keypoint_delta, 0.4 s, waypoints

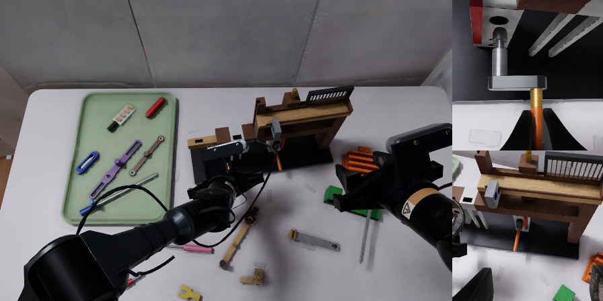R 214 535 216, -25 66 71, 95 1 32, 62. L 8 779 288, 13 81 57, 96 -25 15, 7. Camera 864, 0 91 41, 100 0 0

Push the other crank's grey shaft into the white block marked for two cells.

R500500500496500499504500502 L498499509494501500507497502
